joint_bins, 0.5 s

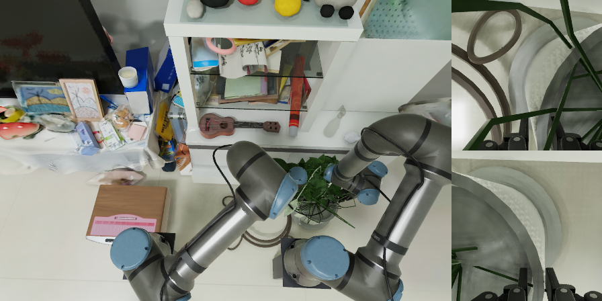R joints -116 -149 -119 -18 98 -33, 322 -545 146, -15 22 -96, 7 -97 -24, 21. L joints -138 -158 -90 -15 77 -52, 305 -350 145, -7 -24 -97, 7 -97 24, 25. Camera -87 2 1426, 47 2 -88, 4 -100 0

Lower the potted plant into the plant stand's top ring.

128 128 128 128 128 128 61 129 128 127 129 127 128 54
